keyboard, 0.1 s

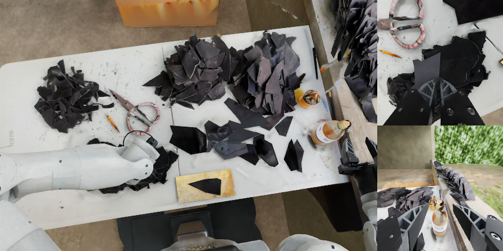R 466 766 145, 3 34 94, 100 -1 -3, 51. L -171 934 109, -15 98 11, 78 18 -60, 0. Camera 987, 0 97 24, 100 0 0

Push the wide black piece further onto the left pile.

L> r4
